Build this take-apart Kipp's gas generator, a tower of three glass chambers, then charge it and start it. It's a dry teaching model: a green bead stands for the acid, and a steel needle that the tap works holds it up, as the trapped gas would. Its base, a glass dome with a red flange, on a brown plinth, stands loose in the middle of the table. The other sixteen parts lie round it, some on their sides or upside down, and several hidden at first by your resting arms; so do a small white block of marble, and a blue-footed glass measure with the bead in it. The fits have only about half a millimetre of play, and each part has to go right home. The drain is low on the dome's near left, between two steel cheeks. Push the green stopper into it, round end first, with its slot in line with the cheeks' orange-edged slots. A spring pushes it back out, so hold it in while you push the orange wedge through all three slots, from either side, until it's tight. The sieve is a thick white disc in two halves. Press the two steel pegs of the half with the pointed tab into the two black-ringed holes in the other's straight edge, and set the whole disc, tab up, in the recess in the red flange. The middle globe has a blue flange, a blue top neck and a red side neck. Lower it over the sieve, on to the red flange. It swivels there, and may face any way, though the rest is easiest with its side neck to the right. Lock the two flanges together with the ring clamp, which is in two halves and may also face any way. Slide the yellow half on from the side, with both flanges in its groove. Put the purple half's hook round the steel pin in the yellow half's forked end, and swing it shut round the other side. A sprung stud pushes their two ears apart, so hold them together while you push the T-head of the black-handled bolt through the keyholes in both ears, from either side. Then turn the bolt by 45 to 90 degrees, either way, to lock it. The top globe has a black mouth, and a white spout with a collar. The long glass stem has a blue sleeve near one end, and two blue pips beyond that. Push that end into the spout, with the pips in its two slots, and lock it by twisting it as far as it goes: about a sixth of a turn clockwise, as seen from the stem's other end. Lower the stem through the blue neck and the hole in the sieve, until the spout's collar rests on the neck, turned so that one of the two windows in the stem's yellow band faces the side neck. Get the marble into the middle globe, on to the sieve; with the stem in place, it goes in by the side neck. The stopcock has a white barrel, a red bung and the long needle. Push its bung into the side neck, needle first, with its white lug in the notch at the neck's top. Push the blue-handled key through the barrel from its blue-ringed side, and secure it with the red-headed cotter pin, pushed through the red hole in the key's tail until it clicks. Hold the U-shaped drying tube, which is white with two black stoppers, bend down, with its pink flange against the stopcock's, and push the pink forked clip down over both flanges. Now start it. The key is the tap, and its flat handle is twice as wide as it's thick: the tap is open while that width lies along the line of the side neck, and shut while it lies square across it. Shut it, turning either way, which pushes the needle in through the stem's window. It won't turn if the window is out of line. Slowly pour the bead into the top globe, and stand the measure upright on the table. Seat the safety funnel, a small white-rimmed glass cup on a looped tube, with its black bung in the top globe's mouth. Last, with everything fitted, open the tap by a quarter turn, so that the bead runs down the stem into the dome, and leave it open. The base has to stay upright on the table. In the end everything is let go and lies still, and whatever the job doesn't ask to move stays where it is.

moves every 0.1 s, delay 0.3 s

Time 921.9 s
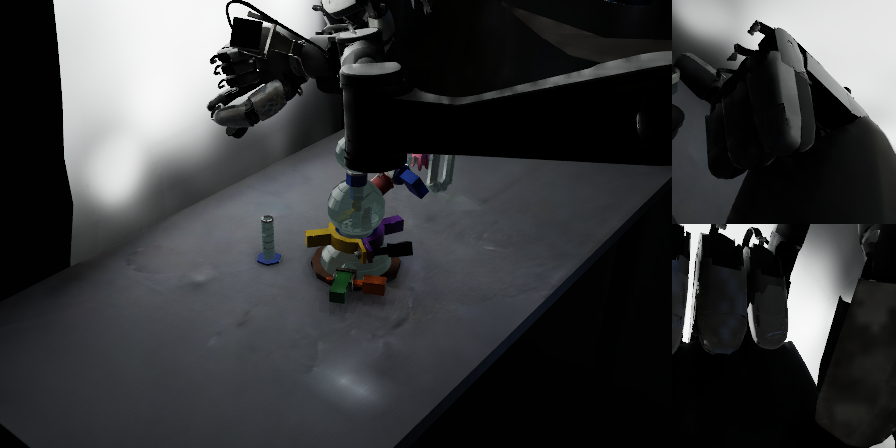C530 R512621611493599493583502444030 L460616533450585485464495593024

R497495498507495493500 L516489498497507509490
R498496498505496495500 L513491498498505507490
R498497497504497496500 L510493498498504506490
R499497497504498496500 L508494498499503505490
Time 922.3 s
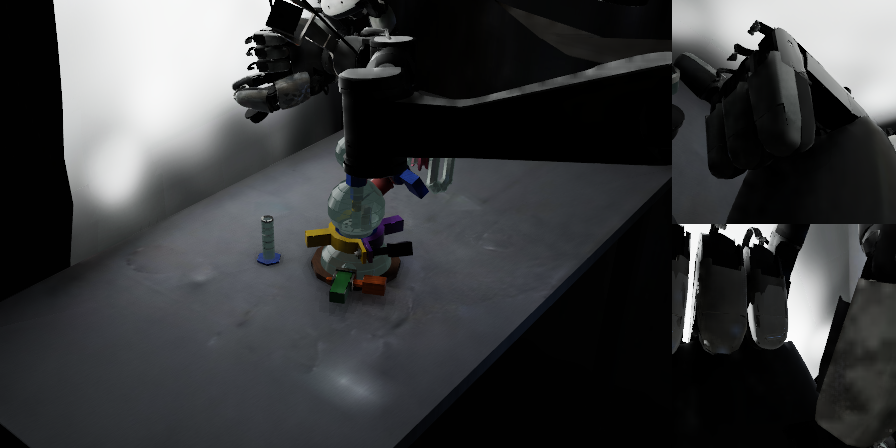C530 R512618613505600508588499452030 L468610534435575488477496597024

R499497497503498496500 L506495498499502504490
R498497497503497497500 L505495499499502504490
R498497497502498498500 L505495499499502504490
R499498497502498497500 L506496499499502504490
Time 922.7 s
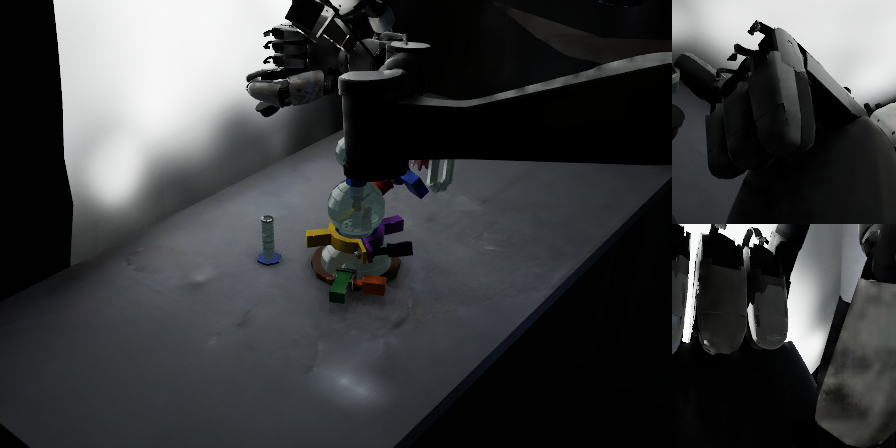C530 R512617613510599514589497454030 L472608533430571490482496598024

R499498498502498497500 L504496499499502503490
R498499497 L502498499
R499499498 L499499499
L499499499
